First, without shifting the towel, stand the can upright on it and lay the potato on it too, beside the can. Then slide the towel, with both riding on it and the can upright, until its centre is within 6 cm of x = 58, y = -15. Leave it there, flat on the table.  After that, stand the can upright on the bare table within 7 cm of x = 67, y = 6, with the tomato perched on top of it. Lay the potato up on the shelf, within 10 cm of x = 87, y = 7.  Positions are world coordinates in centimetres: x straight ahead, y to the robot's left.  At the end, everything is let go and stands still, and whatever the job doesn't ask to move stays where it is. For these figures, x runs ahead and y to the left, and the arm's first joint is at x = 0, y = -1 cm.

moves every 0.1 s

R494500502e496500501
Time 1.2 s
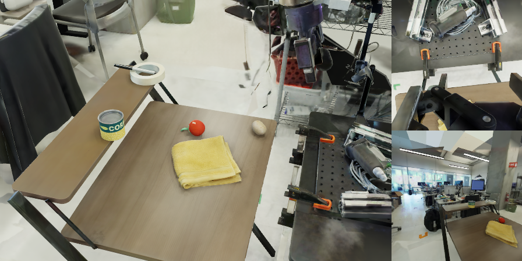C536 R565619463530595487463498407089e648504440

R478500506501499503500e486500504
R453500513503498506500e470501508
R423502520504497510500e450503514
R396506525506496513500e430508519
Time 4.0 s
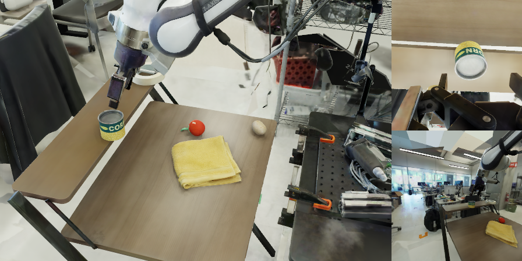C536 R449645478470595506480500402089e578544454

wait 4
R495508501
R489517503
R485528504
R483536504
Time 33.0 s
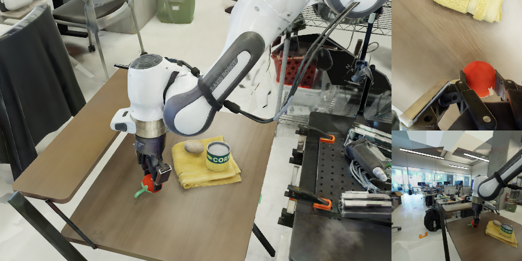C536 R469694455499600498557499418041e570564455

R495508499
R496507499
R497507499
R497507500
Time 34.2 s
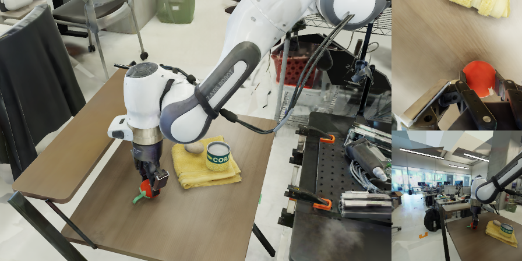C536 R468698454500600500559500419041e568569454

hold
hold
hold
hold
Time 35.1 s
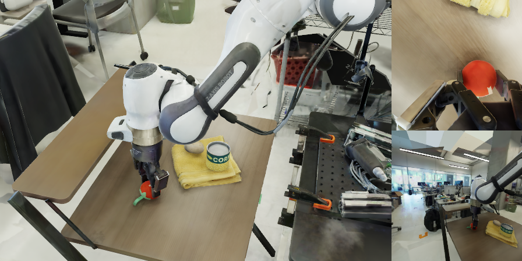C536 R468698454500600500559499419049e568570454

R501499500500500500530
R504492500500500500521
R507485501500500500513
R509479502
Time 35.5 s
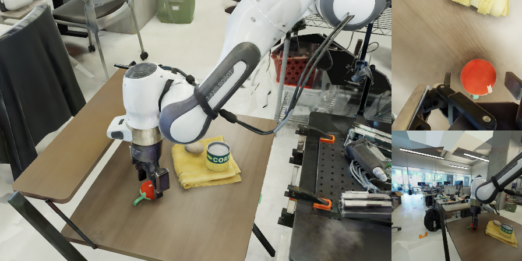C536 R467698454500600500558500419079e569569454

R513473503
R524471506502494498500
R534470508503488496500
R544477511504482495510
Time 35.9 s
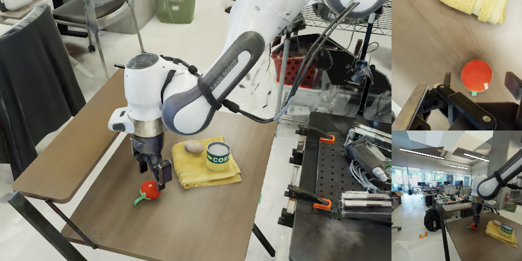C536 R470692456501600502562501422080e570563455

R550483513504479494510
R542488510503483495508
R540492509502484496500
R536495508502484497500
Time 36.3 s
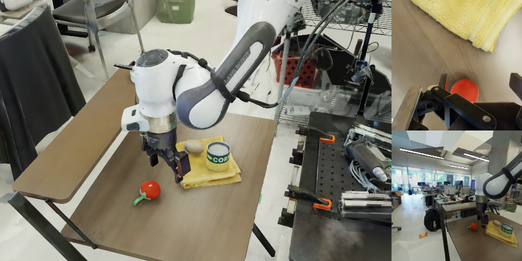C536 R479690460506600507574500433089e573556456

R534496507502484498500
R526495505501488499500
R522496504501489500500
R518496504501490501500
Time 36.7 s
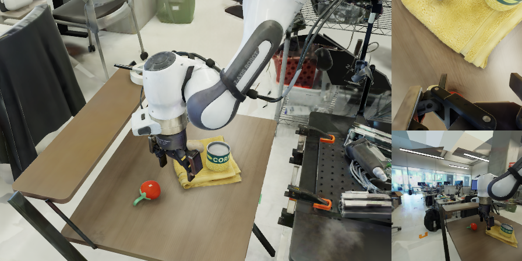C536 R486691461508599510580499441089e574554457

R517496505501490501500
R516497505500491501500
R515496506500492501500
R512498506500492501500
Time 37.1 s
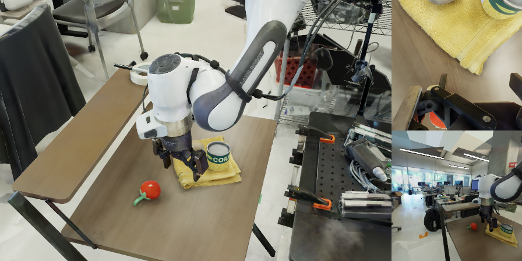C536 R489692462509599511584498446089e575552457

R510500505500493501500
R508501504500494502500
R506500503500495502500
R505498502500496502500
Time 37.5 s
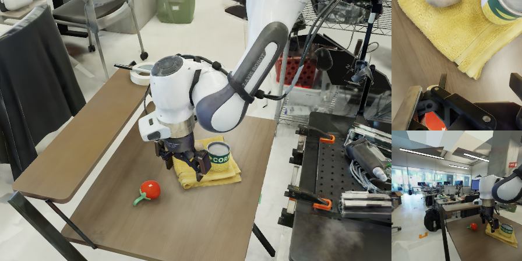C536 R490693462510599512586498448089e575552458

R504497502500496502500
R503497502500496503500
R503497502500497503500
R504496502500497502500
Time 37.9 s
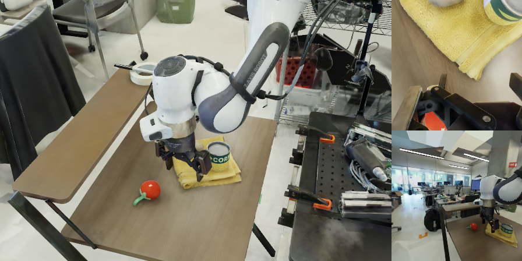C536 R490694463508599512587499450089e575552458

R504495501
R502495499
R501496498
R500499498
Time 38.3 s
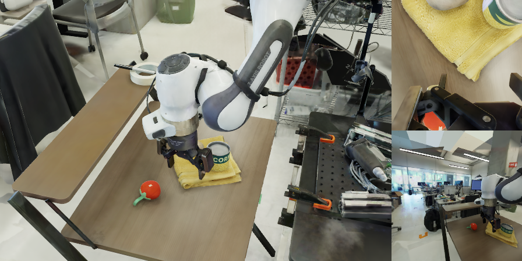C536 R491692463507599513588500452089e576550457

hold
R499502500
R499503500
R499502500
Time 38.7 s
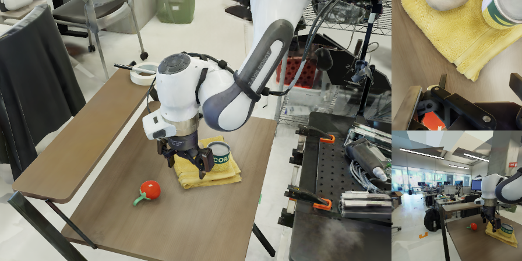C536 R491692463507599513588500452089e576550457

R498502499
R498502499
R498502499
R498502499
R498502499
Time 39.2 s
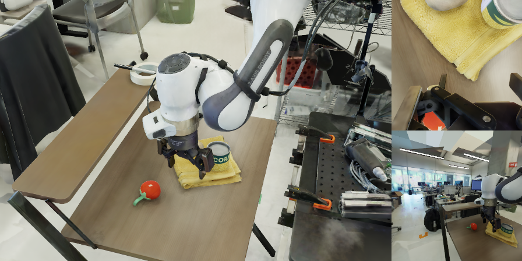C536 R491692463507599512587500451089e576550457

R498510500
R498518500
R497523501
R496525502
R495523502
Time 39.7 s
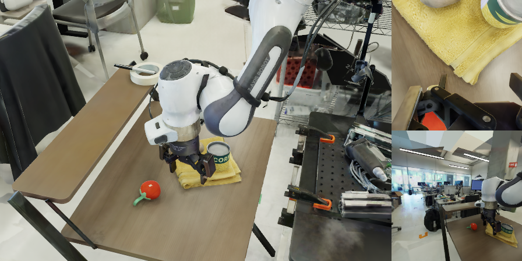C536 R492697463507599511587499451089e575552457

R494519503500501500500
R494516504
R494514505
R496512508
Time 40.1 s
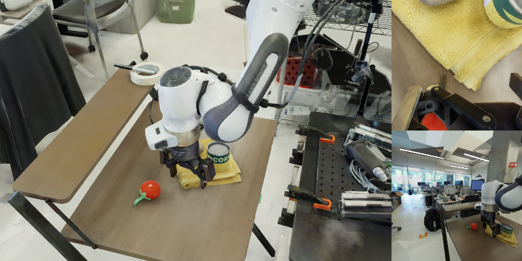C536 R493701463508599511587499451089e573556458

R497511509
R499508512
R500506513
R503504519
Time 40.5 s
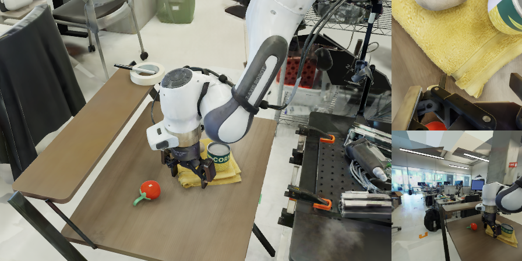C536 R493703466508599511587499450089e573557459

R507502524
R512502530
R516501532
R519500533
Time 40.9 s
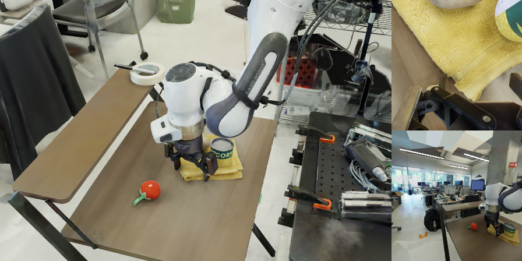C536 R495704474507599511586499450089e574557462

R520498532
R520496531
R521494531
R522492531
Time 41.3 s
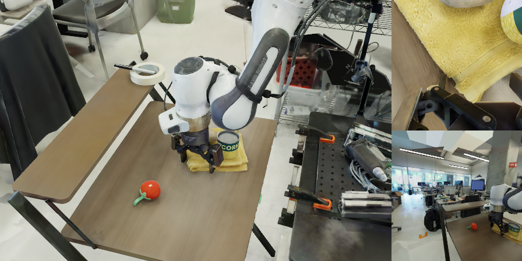C536 R499705484507599511586499449089e576556467

R522492531
R522492531
R521493529
R518493522
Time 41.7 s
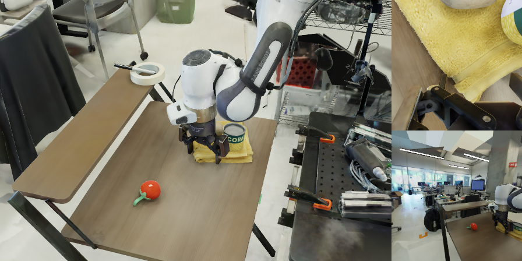C536 R504704493507599510586499449089e578555471

R516493518
R514493515502497500500
R513493513502497500500
R512493512
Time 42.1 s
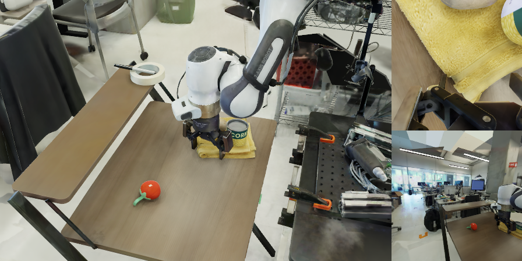C536 R507704498507599511586500449089e579554473

R510493509
R510495508
R509498507
R509500507
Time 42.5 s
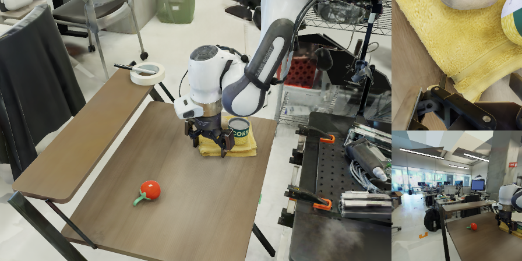C536 R508704500507599511586500449089e580554474

R509501508
R508501506
R507501505
R506501503
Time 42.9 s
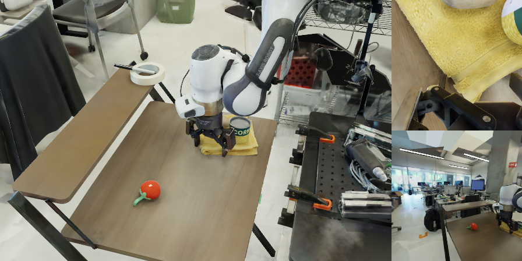C536 R509705501507599511586500449089e580554474

R506500502
R505500502
R505500502
R505500502
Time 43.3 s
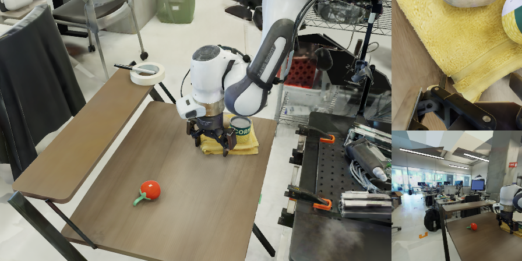C536 R509705502507599512587500451089e580554474

R503499501
R501499499
R500498498
R499498497
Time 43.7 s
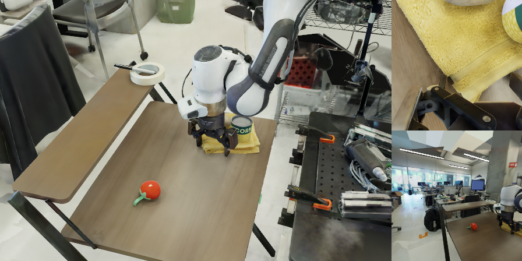C536 R510705502507599512587500452089e581554475

R499498498
R499498498
R500498499
R500498500
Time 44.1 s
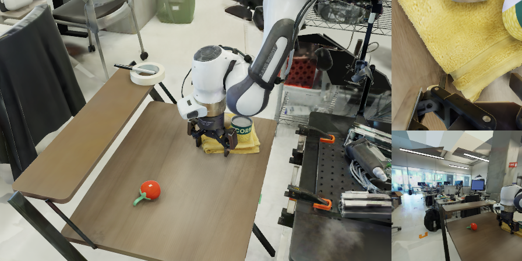C536 R510705502507599512588500452089e581554475

hold
hold
hold
hold
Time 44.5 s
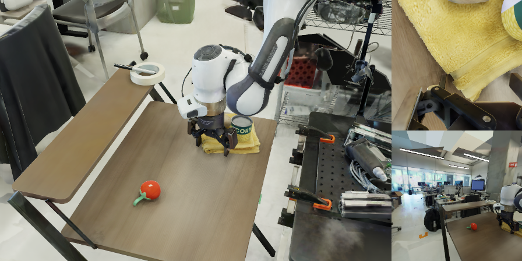C536 R510705502507599512587500451089e581553475

hold
R502492498
R503484497
R505473495
R508464494
R513459494498496499500
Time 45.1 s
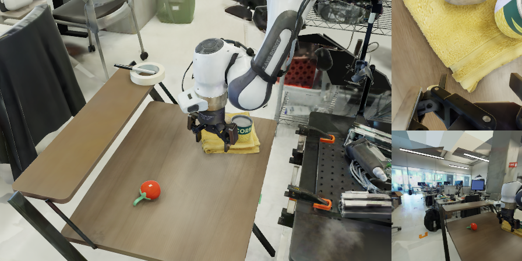C536 R510698500505599512587501451089e584548474

R518457494496491499500
R525459497494486499500
R530461500493482500500
R535466503493481500500
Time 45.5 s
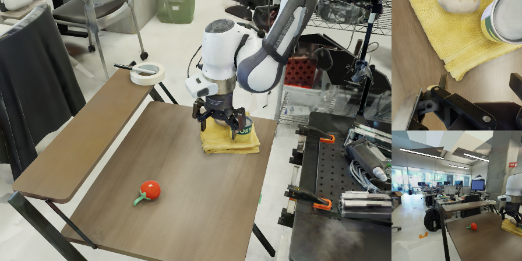C536 R515687500503600508593500462089e591539476

R537470505493480501500
R531478504494484501500
R522484502494487501500
R513490499495491502500
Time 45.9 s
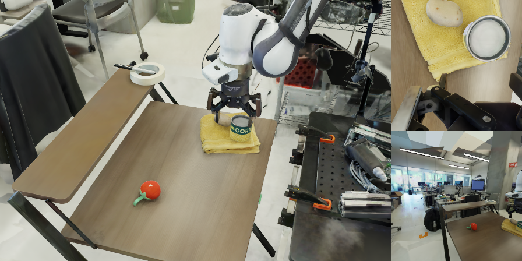C536 R525681502503600504597498477089e601532479

R507493498496492502500
R504494498496494502500
R502498499497495502500
R501501501497495503500
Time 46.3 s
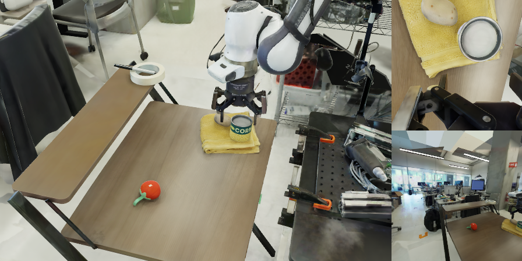C536 R527680502503600502598498482089e603530480

R499502501497496503500
R497502501498497502500
R495500501498498502500
R493500501498499502500
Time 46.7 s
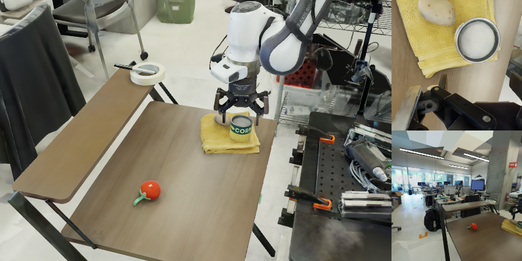C536 R529680502502600501599498484089e604530481

R493499501498499502500
R493500501
R494500501
R495500502
